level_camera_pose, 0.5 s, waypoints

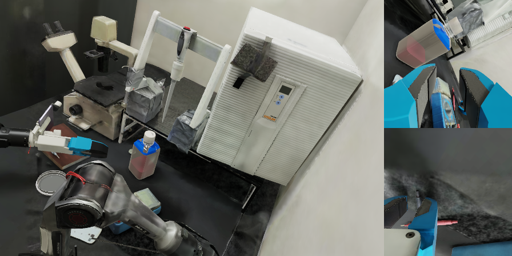R 195 787 429, 12 90 41, -99 16 -5, 27. L -117 663 705, 97 9 22, 19 -87 -46, 33. Camera 806, 16 56 81, 96 -28 0
R549697357512590541401516495027 L471666426597509522519413454033

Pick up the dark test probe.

R548698357511591541401515495023 L471667426597510522520413455034
